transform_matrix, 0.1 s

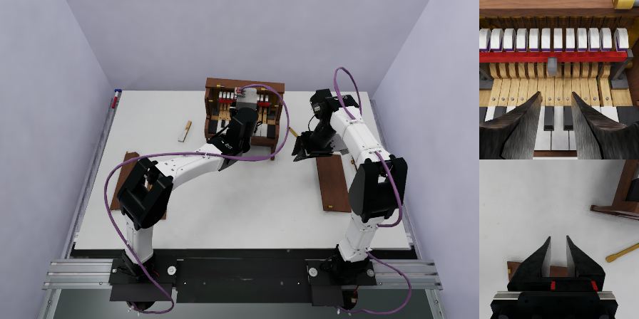R 338 -178 162, -2 15 -99, 99 11 0, 20. L 467 -3 220, 98 -8 -20, -9 -100 -1, 30. Camera -159 19 971, 51 -1 -86, 1 -100 1
right matrix: -0.113 0.993 -0.017 0.338 0.982 0.114 0.152 -0.178 0.153 0.000 -0.988 0.162; gripper: 0.020
left matrix: 0.202 -0.087 0.976 0.467 -0.023 -0.996 -0.084 -0.003 0.979 -0.005 -0.203 0.220; gripper: 0.030

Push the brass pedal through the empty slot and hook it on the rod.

right matrix: -0.113 0.993 -0.017 0.338 0.982 0.114 0.152 -0.178 0.153 0.001 -0.988 0.161
left matrix: 0.198 -0.076 0.977 0.456 -0.017 -0.997 -0.074 0.002 0.980 -0.002 -0.199 0.237
